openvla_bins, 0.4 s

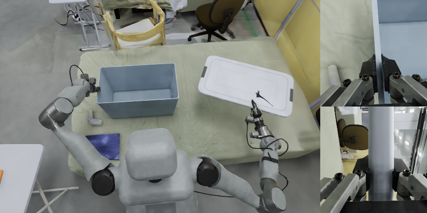R 601 -30 1285, -8 -88 46, -2 -46 -89, 22. L -448 -114 1449, 6 3 100, 99 -10 -6, 6. Camera 1530, -2 -46 -89

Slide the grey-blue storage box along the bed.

128 128 128 128 128 128 0 131 127 123 128 125 130 0
